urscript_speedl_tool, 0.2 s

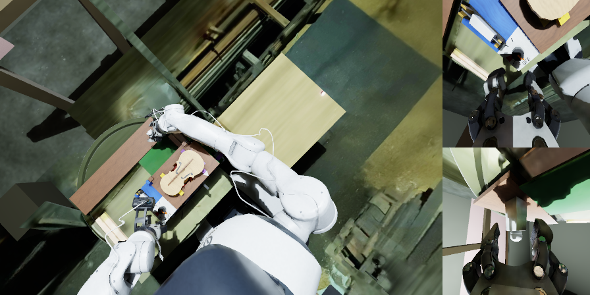R -327 1049 177, -61 79 -10, 17 0 -99, 67. L -237 861 -192, -2 99 16, 100 1 5, 40. Camera 1132, 0 99 10, 100 0 0

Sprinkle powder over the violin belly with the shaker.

speedl(in_tool([-0.003, 0.001, 0.026, 0.00, 0.00, 0.00]), a=5) # right
rq_move(110) # right
speedl(in_tool([0.000, 0.000, 0.000, 0.00, 0.00, 0.00]), a=5) # left
rq_move(168) # left
